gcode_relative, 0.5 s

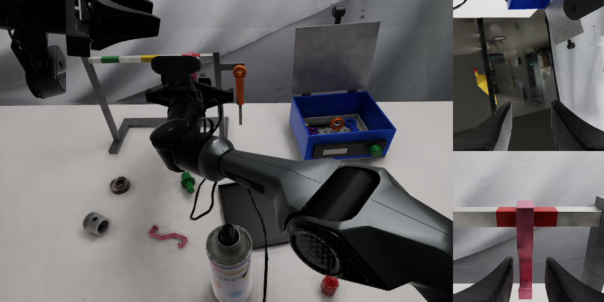R 570 73 172, 99 -4 -10, -4 -100 -1, 26. L 379 95 360, 35 -88 -30, 93 33 14, 33. Camera 16 -12 480, 73 4 -68, 1 -100 -5

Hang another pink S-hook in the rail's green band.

T1 G91 G1 X-52.5 Y17.9 Z5.7 A0.0 B0.2 C5.1 S26.0
T2 G91 G1 X0.0 Y0.0 Z0.0 A0.0 B0.0 C0.0 S34.0
